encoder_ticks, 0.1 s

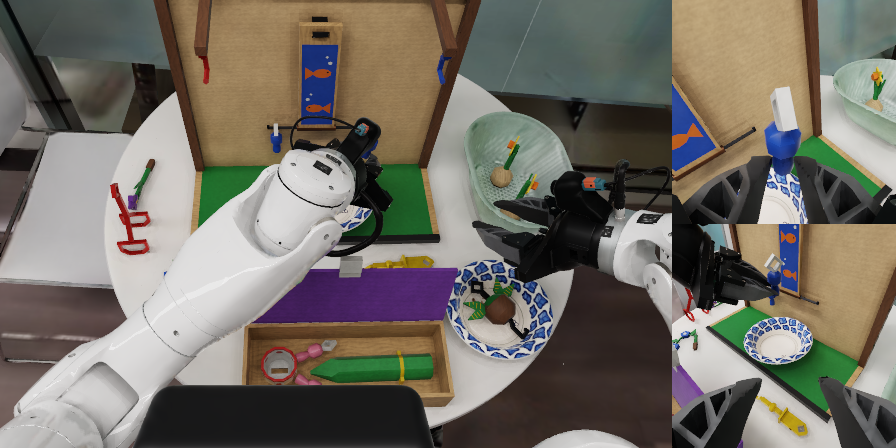R joints -135 -25 133 -122 56 30 34, 387 -267 253, 67 58 -47, 65 -76 0, 37. L joints 57 -83 -46 -101 -37 59 31, 520 -114 221, 78 -41 -48, -54 -83 -17, 14. Camera 3 -3 847, 53 -8 -84, -6 -100 6
517,1761,3558,664,2686,2393,2430,37,2698,1101,1525,903,1632,2723,2399,14

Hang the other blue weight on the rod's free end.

517,1761,3558,664,2686,2393,2430,37,2675,1034,1530,1013,1587,2703,2474,0
